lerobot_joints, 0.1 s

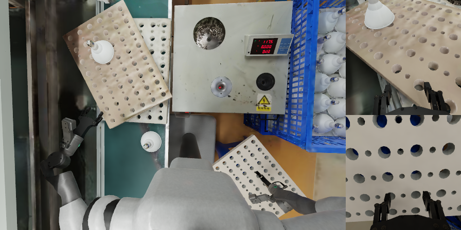R joints 10 72 -127 -86 -30 27 -16, -130 -458 -149, 0 0 -100, 74 68 0, 59. L joints 62 31 -51 -106 -33 7 -48, 247 488 122, 80 -23 -55, -31 -95 -6, 60. Camera 294 29 818, -6 10 -99, 5 -99 -10
{"right_j1.pos": 10.0, "right_j2.pos": 72.0, "right_j3.pos": -127.5, "right_j4.pos": -86.5, "right_j5.pos": -29.9, "right_j6.pos": 27.3, "right_j7.pos": -15.5, "right_grip.pos": 82, "left_j1.pos": 61.9, "left_j2.pos": 30.7, "left_j3.pos": -51.4, "left_j4.pos": -106.4, "left_j5.pos": -32.7, "left_j6.pos": 7.2, "left_j7.pos": -47.8, "left_grip.pos": 83}

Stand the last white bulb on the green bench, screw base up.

{"right_j1.pos": 10.0, "right_j2.pos": 72.0, "right_j3.pos": -127.5, "right_j4.pos": -86.5, "right_j5.pos": -29.9, "right_j6.pos": 27.3, "right_j7.pos": -15.5, "right_grip.pos": 83, "left_j1.pos": 53.0, "left_j2.pos": 36.1, "left_j3.pos": -47.5, "left_j4.pos": -108.3, "left_j5.pos": -35.2, "left_j6.pos": 19.4, "left_j7.pos": -37.1, "left_grip.pos": 84}
